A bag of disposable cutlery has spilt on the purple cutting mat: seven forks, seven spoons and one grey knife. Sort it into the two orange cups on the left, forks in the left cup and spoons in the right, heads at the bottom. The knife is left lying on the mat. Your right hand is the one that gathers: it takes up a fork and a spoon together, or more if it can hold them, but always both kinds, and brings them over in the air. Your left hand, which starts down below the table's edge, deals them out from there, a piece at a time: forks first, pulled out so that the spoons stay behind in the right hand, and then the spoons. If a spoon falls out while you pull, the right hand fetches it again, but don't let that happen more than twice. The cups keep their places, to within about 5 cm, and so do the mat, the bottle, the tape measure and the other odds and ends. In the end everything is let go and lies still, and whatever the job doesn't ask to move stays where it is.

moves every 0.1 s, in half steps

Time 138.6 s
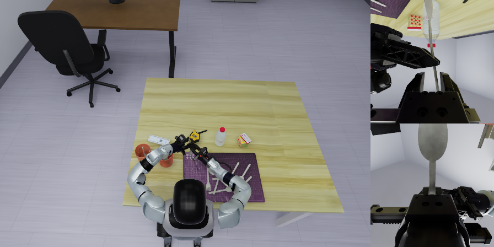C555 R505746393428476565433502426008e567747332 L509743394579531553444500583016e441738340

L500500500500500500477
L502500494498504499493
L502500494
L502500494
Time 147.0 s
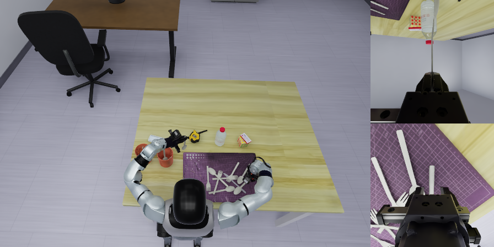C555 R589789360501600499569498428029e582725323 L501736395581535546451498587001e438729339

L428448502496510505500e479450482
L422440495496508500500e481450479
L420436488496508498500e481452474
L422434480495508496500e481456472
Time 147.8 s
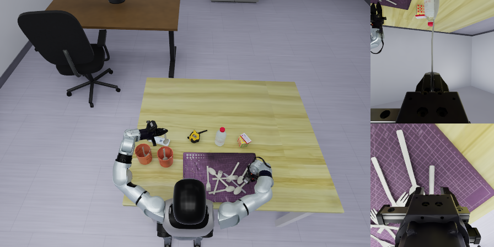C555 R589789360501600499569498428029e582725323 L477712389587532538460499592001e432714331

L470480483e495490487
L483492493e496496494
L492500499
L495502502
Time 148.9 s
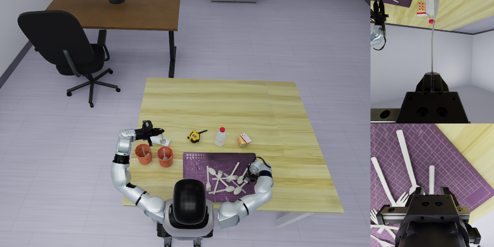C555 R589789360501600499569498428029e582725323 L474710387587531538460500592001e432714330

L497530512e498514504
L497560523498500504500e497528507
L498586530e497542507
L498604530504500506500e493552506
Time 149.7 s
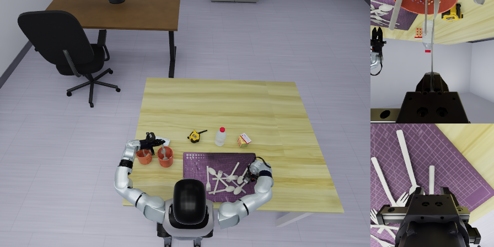C555 R589789360501600499569498428029e582725323 L472747392587534536460504592002e430731330

L502582486510500496500e494550478
L502558486510500496500e495538481
L502532490508500497500e497524486
L502508496507500499500e499510493
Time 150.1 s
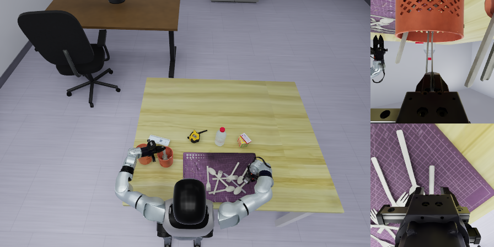C555 R589789360501600499569498428029e582725323 L473757390587530538460501592002e430737327

hold
hold
hold
hold
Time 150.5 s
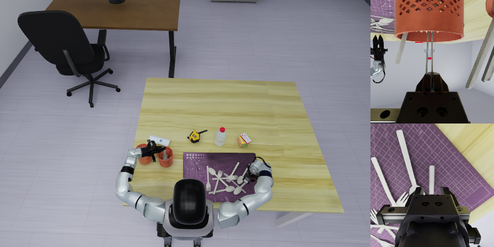C555 R589789360501600499569498428029e582725323 L473757390587530538460500592002e430738327

hold
hold
hold
R500510500
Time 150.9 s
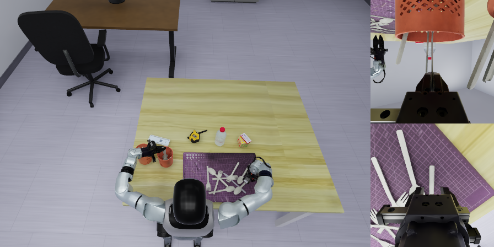C555 R589789360501600499569499428029e582725323 L473757390587530538460500592002e430738326

R500518500
R503524499
R503522497
R504520495
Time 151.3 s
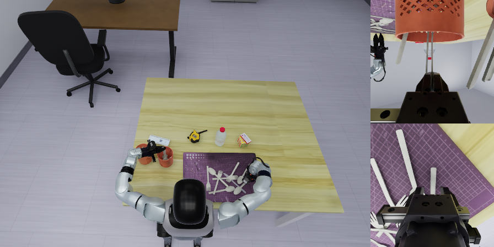C555 R589792360501600499569499428029e582727324 L473757390587530538460500592002e430738326

R502520494
R502522494
R502518496
R504512495
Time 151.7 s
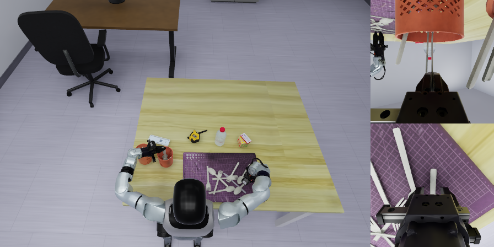C555 R589795360500600500569499428029e581728325 L473757390587530538460500592002e430738326

R504506495
R502504494
R501504494
R501506494
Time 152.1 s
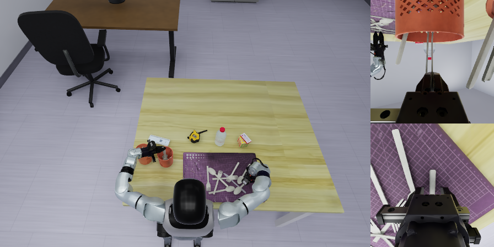C555 R589795360501600499569499428029e581729325 L473757390587530538460500592002e429738326

R500504496
hold
hold
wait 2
R500500500498500499470 L500500500500500500540
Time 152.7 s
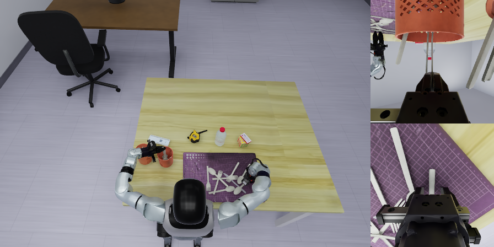C555 R589796360501600499569499428023e581729325 L473757390587530538460500592006e429738326

R500500500498500499470 L500500500500500500540
R500500500500500500484 L500500500500500500540
R504500495498502499492 L500500500500500500525
R501500498500500500492 L502498501501500498512
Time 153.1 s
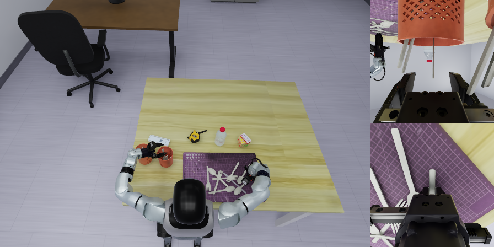C555 R589796360501600499569498428008e581729325 L472759389587532538459501591054e429738326

R501500498500500500492 L504490502
L503488503
L504490502
L504490502
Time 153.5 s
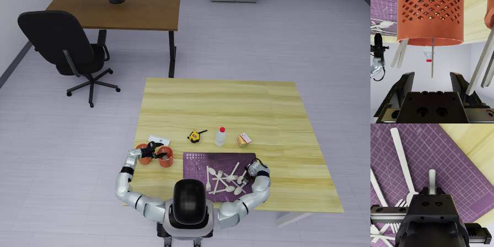C555 R589796360501600499569498428008e581729325 L472759390587531538459501591056e429738326

L502492501
L502496501
hold
hold
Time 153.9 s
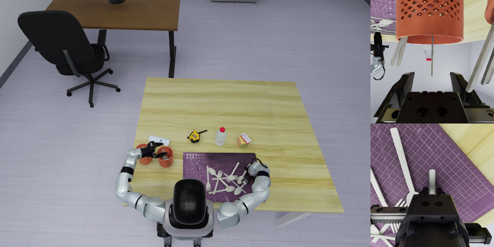C555 R589796360501600499569498428008e581728325 L472758390587530539459500591056e429738326

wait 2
R500472500
R498444499
R463448506501488503492
R426472510500474504492
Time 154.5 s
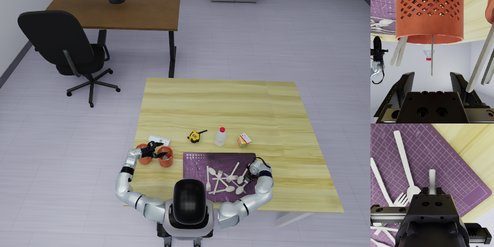C555 R588789359503600497571496430008e583724323 L472758390587530539459500591056e429738326

R419488511501470503492
R418490513504470502492
R418492515504468502492
R425492514504470502492
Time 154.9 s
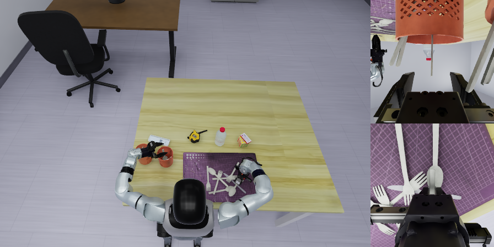C555 R574789359502600497583497444008e582723323 L472758390587530539459500591056e429738326

R422494515504470502492
R416492514506468501492
R419492516506470501492
R420492514506468501492
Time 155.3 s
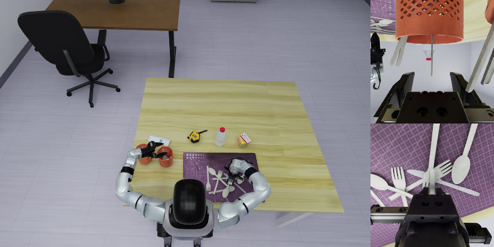C555 R562789359502600498591497459008e580723326 L472758390587530539459500591056e429738326

R417492517504466502492
R422490515504470502492
R422490515504470502492
R418490513506468502492
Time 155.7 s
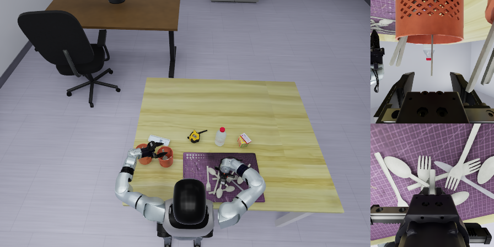C555 R549789360503600498597497477008e576724332 L472758390587530539459500591056e430738326

R420490514506470502492
R427492512506472501492
R434494513506474502492
R440494514506476502492
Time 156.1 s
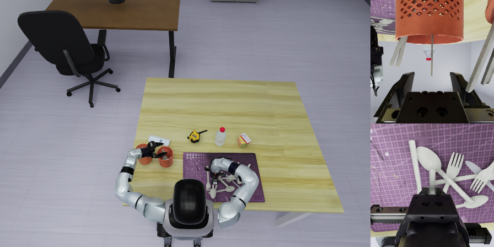C555 R537790360503600498600497494008e569726337 L472758390587530539459500591056e430738326

R449492513504482502492
R461490514504486502492
R476498511504492502492
R485506509506496502492
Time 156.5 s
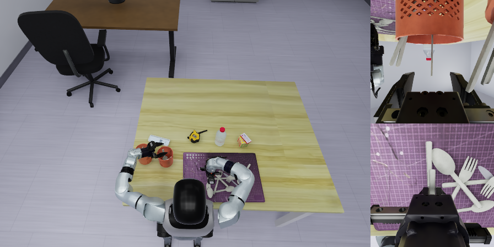C555 R533790361503600499600497500008e566727339 L472758390587530539459500591056e430738326

R488510508
R489512506
R489512506
R491512505
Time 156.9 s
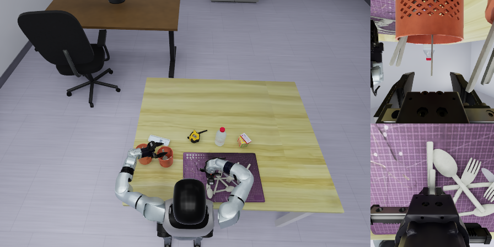C555 R533793361503600500600497501008e565728339 L472758390587530539459500591056e430738326

R491510505
R491504505
R489500506
R490498504
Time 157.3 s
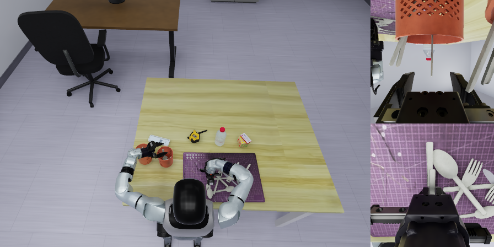C555 R533794361503600500600497501008e565729340 L472758390587530539459500591056e430738326

R490498504
R490498502
R490498502
R492498503
R492498503
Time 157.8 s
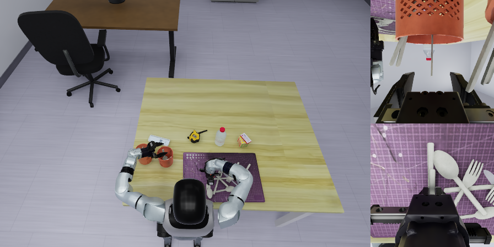C555 R532794362503600501600497501008e565729340 L472758390587530539459500591056e430738326

R495498502
R495498502
hold
hold
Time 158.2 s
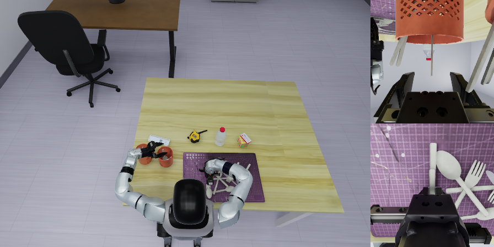C555 R531794362502600501600498502008e565729340 L472758390587530539459500591056e430738326

hold
hold
R500498500500500500519
R502498501500500500519
R502500501500500500514
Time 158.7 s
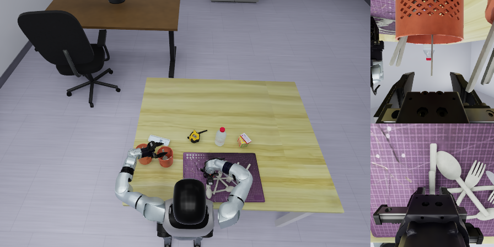C555 R531794362502600501600498502025e564729340 L472758390587530539459500591056e430738326

hold
hold
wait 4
R500506500
R500512500
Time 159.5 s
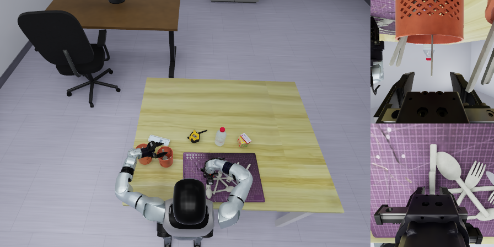C555 R531794362502600501600498501025e564729340 L472758390587530539459500591056e430738326

R500512500
R499510497
R502506496
R502506494
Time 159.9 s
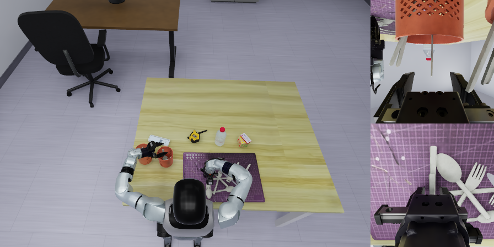C555 R531795363501600502600499501025e564730340 L472758390587530539459500591056e430738326

R501506494
R501506494
R502504496
R502502496
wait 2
